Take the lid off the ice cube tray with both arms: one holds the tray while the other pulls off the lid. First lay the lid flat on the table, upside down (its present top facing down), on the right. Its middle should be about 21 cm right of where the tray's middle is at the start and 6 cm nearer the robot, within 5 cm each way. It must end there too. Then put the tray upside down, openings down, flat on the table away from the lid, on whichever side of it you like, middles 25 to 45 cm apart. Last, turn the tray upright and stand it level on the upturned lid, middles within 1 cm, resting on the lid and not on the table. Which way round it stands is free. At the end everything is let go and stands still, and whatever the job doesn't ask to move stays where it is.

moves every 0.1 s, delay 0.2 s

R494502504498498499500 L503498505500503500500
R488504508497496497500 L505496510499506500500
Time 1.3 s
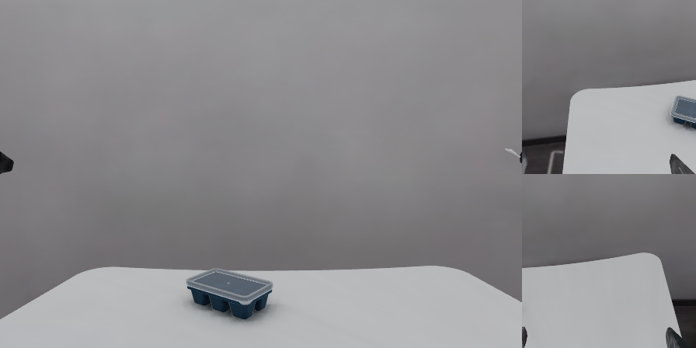C502 R569502324489526596598518507088 L434500326514523596598509483088

R478504514496492495500 L511492514500511500500
R473504518496490494500 L515488515502515500500
R477499516499492495500 L513488512504514500500
R477498517499493495500 L513488510504514501500
R473502518497491494500 L514490511502516501500
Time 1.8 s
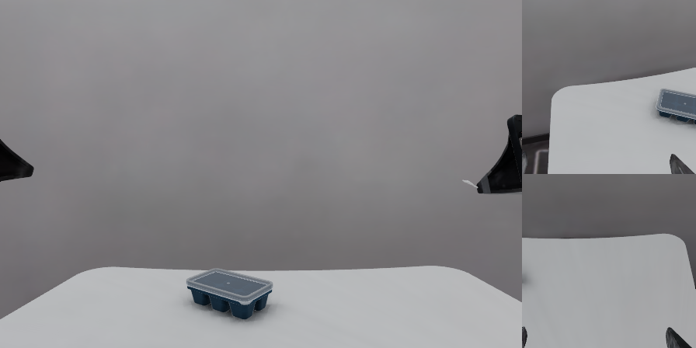C502 R560508328480539590598513517088 L437501330527528592595506471088

R475504516497491495500 L513492510502514501500
R474504516497491495500 L514493510502515501500
R469506517495490494500 L514494510502516501500
R473505515496491495500 L512494509502514501500
R473507515496490495500 L513494508502515501500
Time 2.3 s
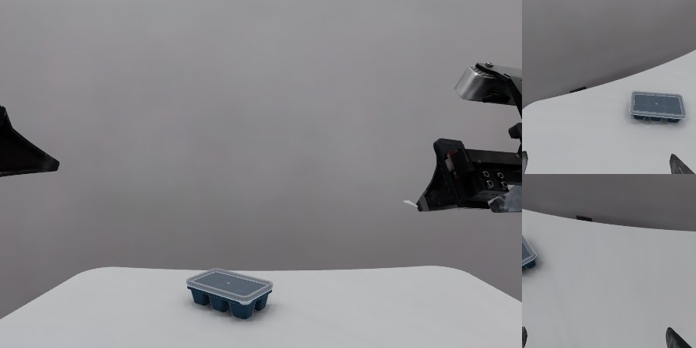C502 R548513335471550582595506530088 L443500335546530584587505450088

R470510516494489494500 L514495508502516501500
R472508514495490495500 L513497507502514501500
R473510512494490494500 L512497507501514501500
R471514513492489493500 L513498507501516501500
R474512511493490494500 L512499505500515500500
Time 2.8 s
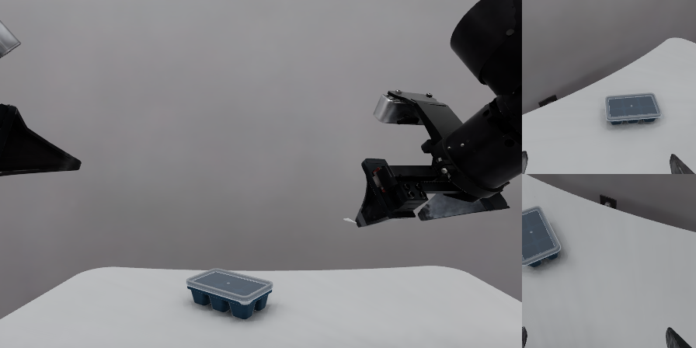C502 R535517342464560572590501544088 L448500339563531571574505432088

R474513510493489494500 L512500504500515500500
R471515511492488493500 L513500506499516501500
R474513510493490494500 L512500504499514501500
R474513509493490493500 L513501503499515500500
R471514511492489492500 L514502504499517500500
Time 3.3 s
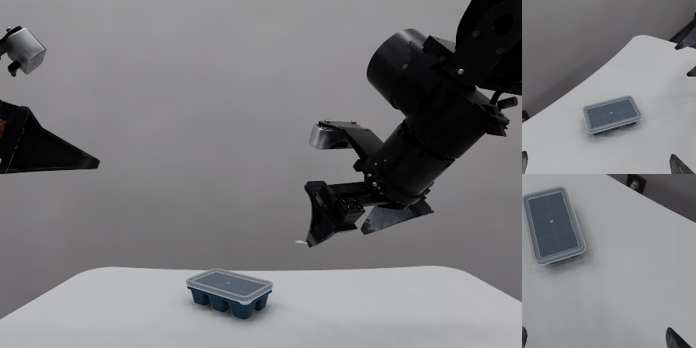C502 R522523349460571557581498558088 L453500343577532555557504418088

R474513509492489494500 L513501503499515500500
R475514508492489494500 L513500502499515500500
R475514509492489493500 L513500503499516500500
R475513508492490493500 L512500502499515499500
R480511505493491494500 L513500501498515499500
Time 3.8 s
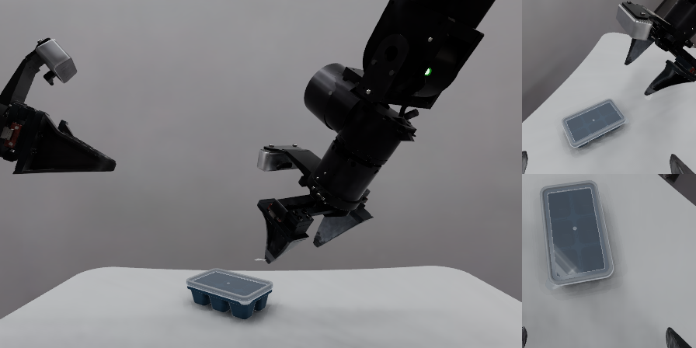C502 R509529355460581542571498571088 L459501347587534536537503407088

R485509503494492495500 L514500502498516499500
R487508502495494496500 L512499502498515499500
R492504500497496498500 L511499500498513499500
R496502497498498499500 L510498499499512498500
R498500498 L509497499499510498500
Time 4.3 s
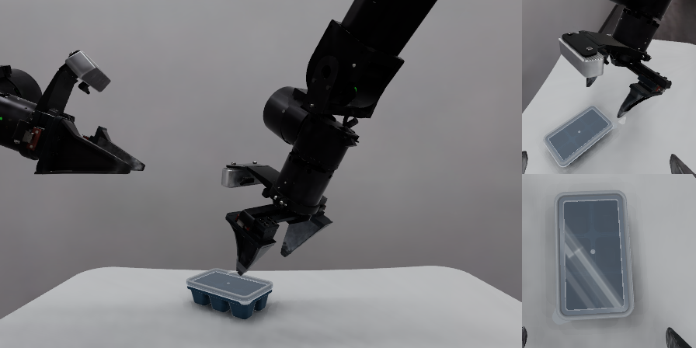C502 R501534359462587530562500578088 L464502351592537513514501401088

R498500499 L508497499498509498500
R499500498 L506496498498507498500
R499500498 L506496498498507497500
L507495500498508497500
L506496499499506498500
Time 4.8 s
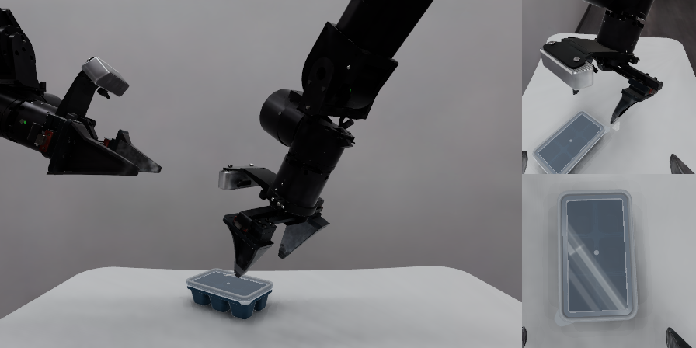C502 R500534359462588530562500579088 L467503352593537502502500400088

L504496496499503498500
L502495497
L502496497
L502496497
L502496498
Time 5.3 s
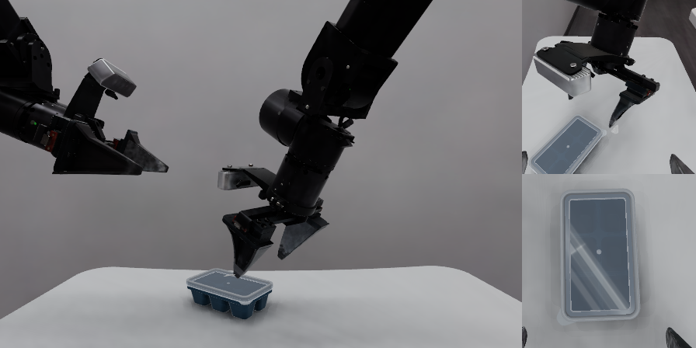C502 R500534359462588529561500579088 L468503353593537497496500400088

L501496498
L501497499
L500498500
hold
hold
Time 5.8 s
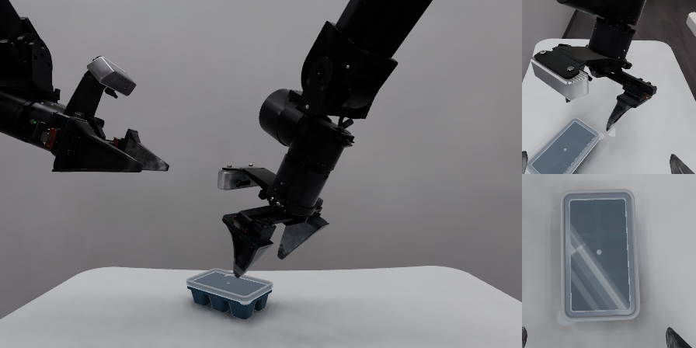C502 R500534359462588529561500579088 L468502352593535496496498400088

hold
hold
R498504502
R495508503500499500500
R491515506
R489517509500498500500
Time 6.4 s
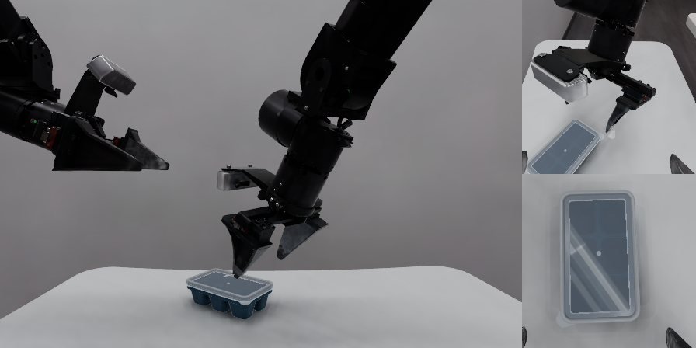C502 R500535359462588529561500579088 L468502352594535496496499400088

R492512507
R494510506
R493509506
R493509506501499501500
R495508505
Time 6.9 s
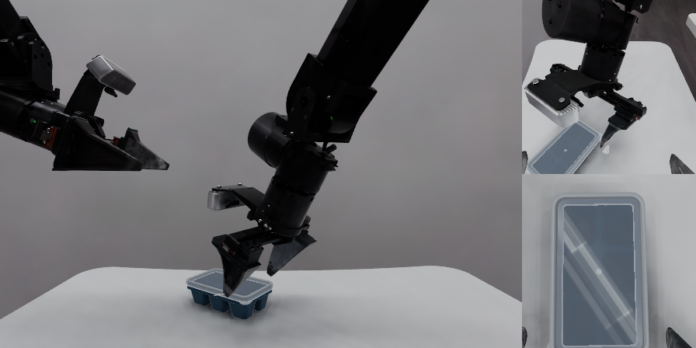C502 R496542362462588527560501580088 L468502352594535496496499400088

R495506505
R496505504
R496505504
R496505504501499500500
R497504503
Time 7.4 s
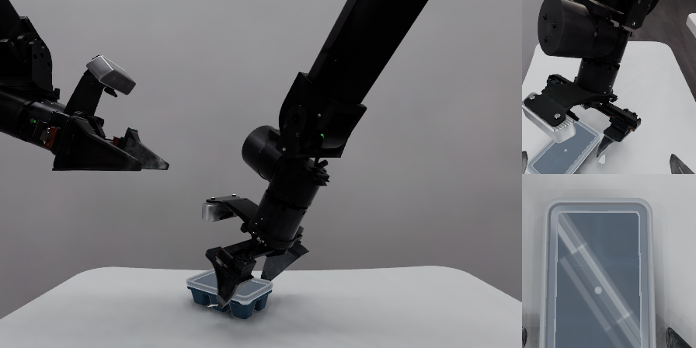C502 R494545363462588527559501581088 L468502352594535496496499400088

R498502502500500500490
R499500502500500501490
R500500501500500501494
hold
hold
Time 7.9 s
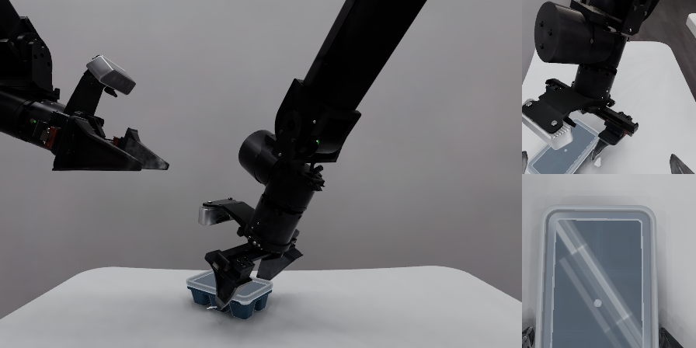C502 R493546364461588527558501581079 L468502352594535496496499400088

hold
R501501501500500500473
R501500500500500500473
R500500500500500500484
R500500500500500500485
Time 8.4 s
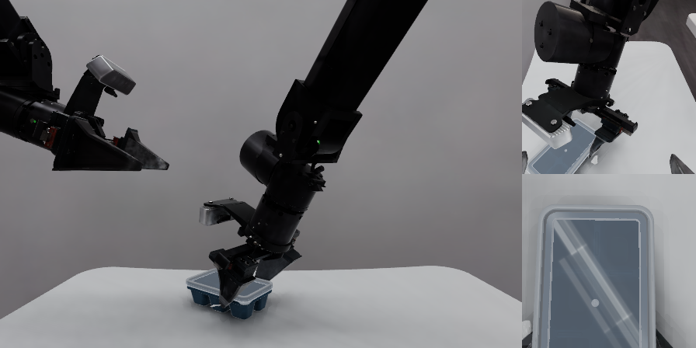C502 R493547364461588527558501581068 L468502352594535496496499400088

R500500500500500500485
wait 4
R500496500 L500500500482493500500
R500491500 L500500500464487501500
R502483497501498503490 L500500500449481502500
R504475496502495505490 L500500499442478502500
R505471495505492510490 L500501499438477502500
R506472494506489514490 L500501500437477502500
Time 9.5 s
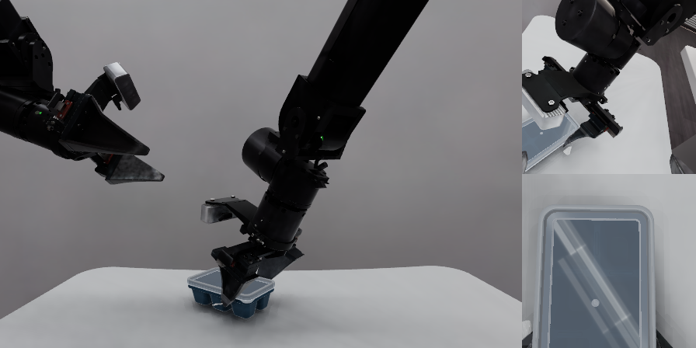C502 R494545363460588526557502582068 L468502352594535496512456411088

R506474493506487516490 L500500500437476502500
R506473493507486517490 L500500500437476503500
R505472492508486517490 L500500500438477503500
R504472491508485518490 L500500500438477503500
R505472490508485518490 L500500500437476503500
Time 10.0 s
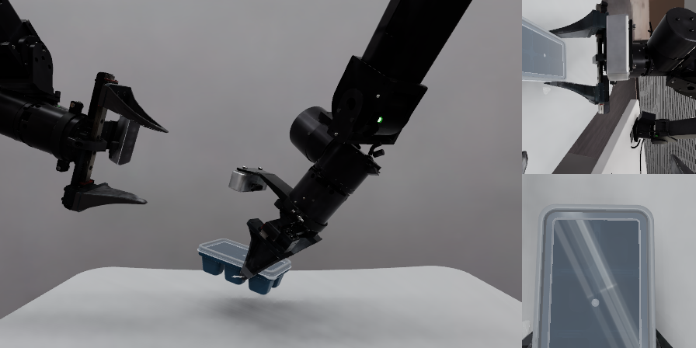C502 R499535359439576523542507590068 L468502351594535496535406494088

R506473490507485517490 L500501500437476503500
R507473490507486517490 L500501500438477503500
R507473488507485517490 L499501500438477503500
R506474488507486517490 L499501500442478503500
R506474488507486516490 L500501500446480502500
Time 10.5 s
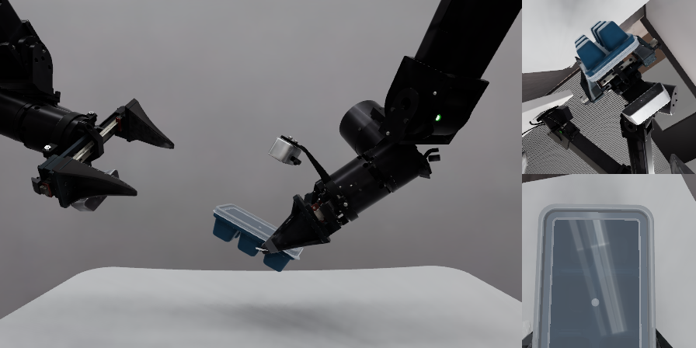C502 R504525354418555514521507597068 L469501351594535495523448582088

R504479491506489513490 L500501500466487502500
R502483493504492510490 L500501500485494501500
R500489495502495506490 L506503500496498501500
R499493496501497503490 L512504499
R499494498 L524508499
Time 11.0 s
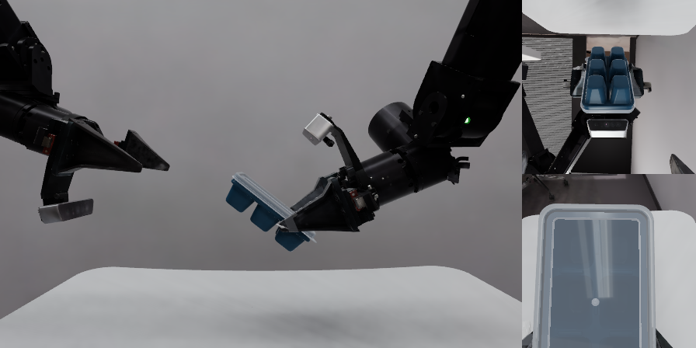C502 R506518351408539505506502600068 L469501352594535496504501600088

R498495498 L531511500
R498495498 L536512501
R498494498 L535512503
R499495499 L534513504
R499497499 L532512504
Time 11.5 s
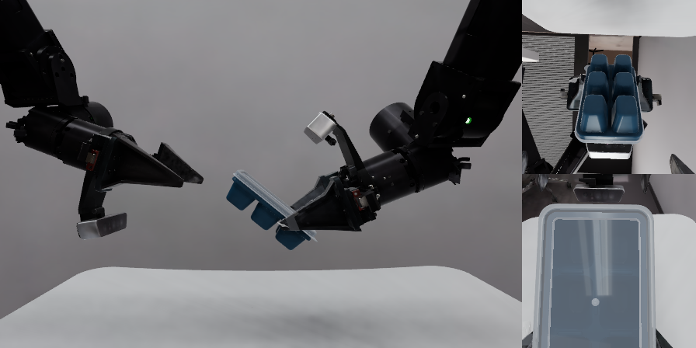C502 R506518350407538504505502600068 L482506350594534494506502600088

L522510504
L517509504
L516509504
L516509503
L513507503
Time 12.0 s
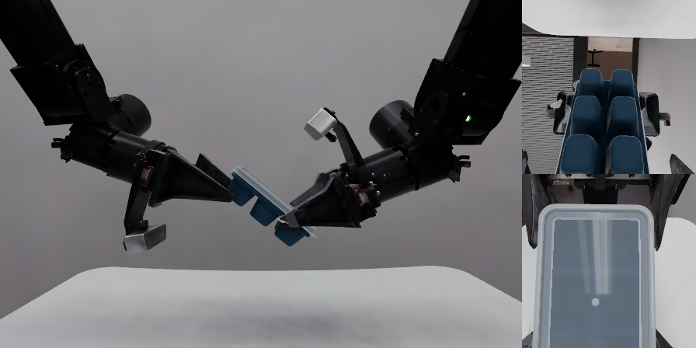C502 R506517350407537503504502600068 L494509350594534494506502600088

L510506504
L506505504
L505505503
L506505503
L508505503
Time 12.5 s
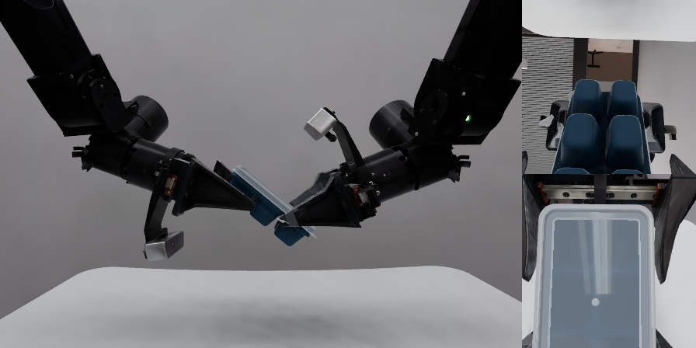C502 R506517350407537503504502600068 L499511349594535494506502600088

L508505503
L506505503
L503503504
L501503504
L501502504
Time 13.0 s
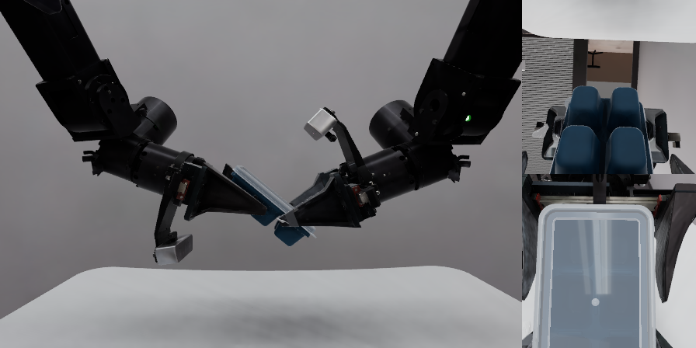C502 R506517350407537503504502600068 L502513349594535494506503600088

L500502504
L500502504
L501502504
L501501503
hold
hold
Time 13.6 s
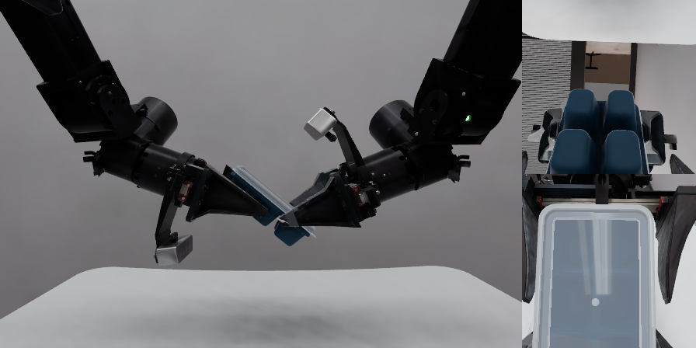C502 R506517350407537503504502600068 L502513350593536495504502600088

hold
L500501499500500500488
L499501498500500500488
L499501498500500500460
L499500499500500500460
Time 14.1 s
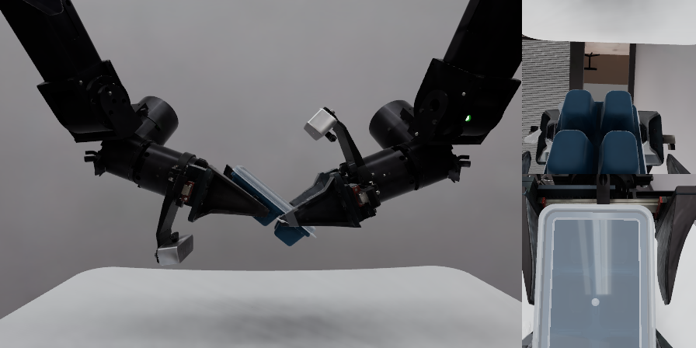C502 R506517350407537503504502600068 L503513350593536496504502600081

L500500500500500500472
L500500500500500500483
L500500500500500500483
L500499500500500500483
R500500500500500500521
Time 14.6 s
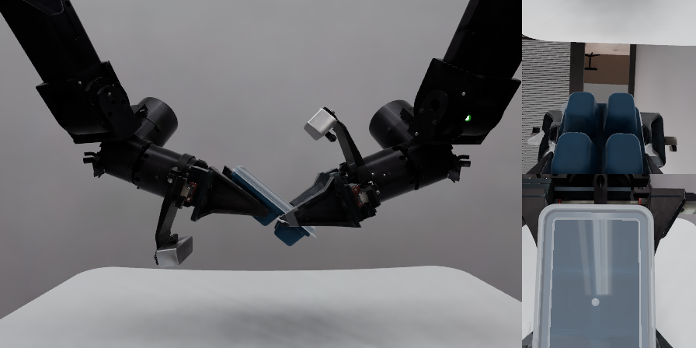C502 R506517350407537503504502600068 L502514350593536496504502600055

R501500500500500500521
R501500500500500500515
R502501500
R508498500
R514496500
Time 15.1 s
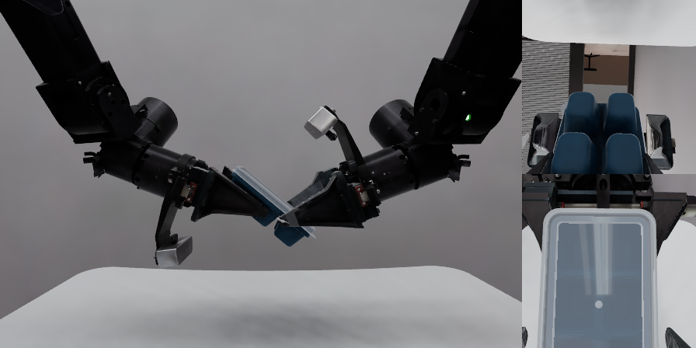C502 R506516350407536502503502600087 L502514350593536496504502600055

R520493500500500495500
R523492500500500492500
R518492499499501487500 L500499499518507499490
R513496498499501483500 L500499499535514498490
R508500498499500485500 L500499500551520498490
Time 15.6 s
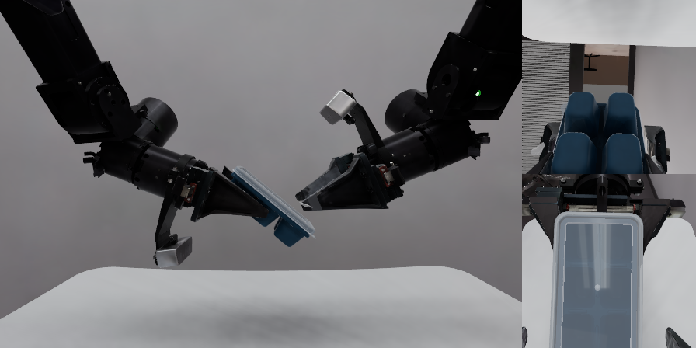C502 R513512350409541503503501600088 L502514350593536496505499600055

R505503498498500488500 L500499500558522498490
R504505499498501493500 L500500499562524497490
R503504499499501496500 L500500499563524497490
R503503500 L500500500563524497490
R502503500 L500500500564524497490
